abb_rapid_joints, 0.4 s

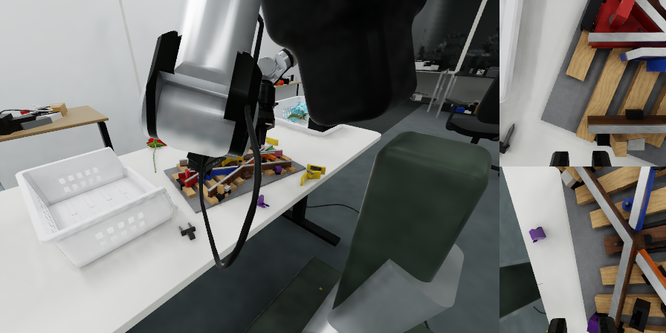R joints -69 -49 83 -94 -97 49 -107, 218 -53 131, -34 44 -83, 83 -29 -48, 25. L joints -4 31 -32 -126 2 86 33, 204 193 113, 25 7 -97, 22 -97 -1, 18. Camera -295 509 447, 62 -62 -48, -70 -71 0
T_ROB_R: MoveAbsJ [-69.2,-49.2,83.2,-94.1,-97.0,48.8,-106.5], vmax, fine, tool0;
T_ROB_R: g_MoveTo 24.7;
T_ROB_L: MoveAbsJ [-4.1,31.3,-32.1,-126.1,2.2,85.5,33.1], vmax, fine, tool0;
T_ROB_L: g_MoveTo 17.8;

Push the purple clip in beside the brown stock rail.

T_ROB_R: MoveAbsJ [-70.3,-46.7,86.7,-98.5,-87.4,45.8,-99.8], vmax, fine, tool0;
T_ROB_R: g_MoveTo 25.4;
T_ROB_L: MoveAbsJ [-4.2,32.6,-30.4,-126.9,4.0,85.9,33.7], vmax, fine, tool0;
T_ROB_L: g_MoveTo 17.1;
